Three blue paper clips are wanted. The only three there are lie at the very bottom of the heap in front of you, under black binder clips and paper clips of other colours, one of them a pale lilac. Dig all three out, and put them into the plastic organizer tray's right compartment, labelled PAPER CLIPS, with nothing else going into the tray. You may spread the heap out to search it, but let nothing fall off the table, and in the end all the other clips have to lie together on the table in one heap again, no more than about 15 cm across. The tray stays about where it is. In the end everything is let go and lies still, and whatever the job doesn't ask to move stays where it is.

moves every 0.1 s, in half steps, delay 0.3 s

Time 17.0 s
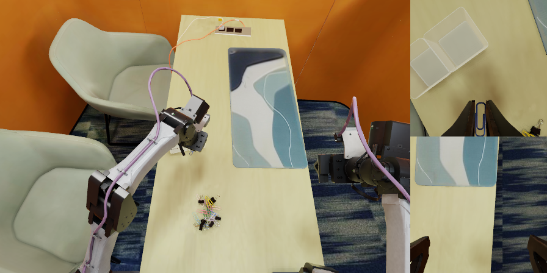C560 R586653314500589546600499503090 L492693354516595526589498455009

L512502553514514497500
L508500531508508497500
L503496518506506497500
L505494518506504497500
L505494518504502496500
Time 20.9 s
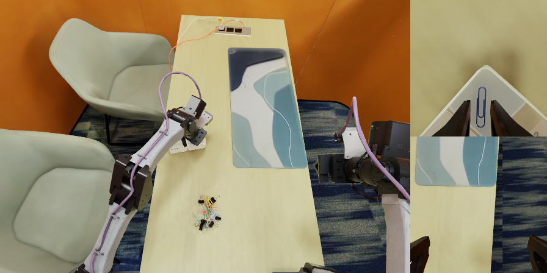C560 R586653314500589546600499503090 L492716373516594530579506439017

L519390413503526514500
L528414380496536522500
L527450348488544527494
L524470333486548529494
L520488333484548529495
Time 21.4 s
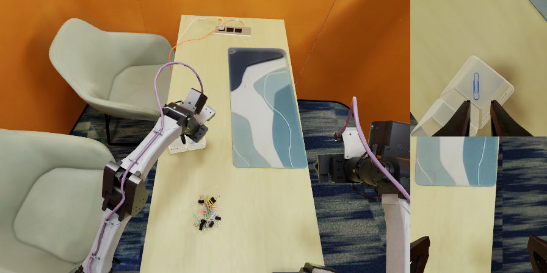C560 R586653314500589546600499503090 L494699366517593532574509434017

L521496339486548525500
L523502343484548521500
L523504343482548519500
L524502351483546517500
L524500353483546515500
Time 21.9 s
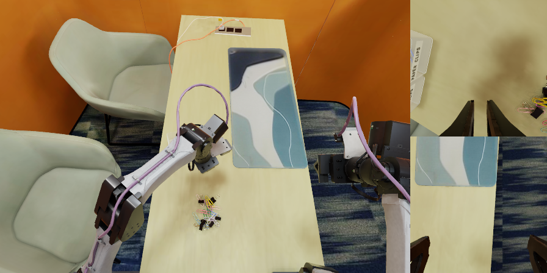C560 R586653314500589546600499503090 L501700334508599515548510413011

L521508371483542513500
L521516385483538509500
L523530420488524505495
L525544446494512502495
L524548472496504500494
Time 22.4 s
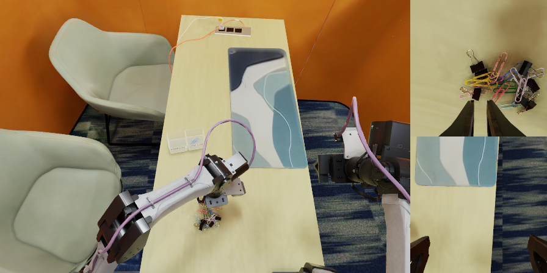C560 R586653314500589546600499503090 L508707306498600503518503402011

L524554482
L515538489
L507520493
L503504492
L501500490
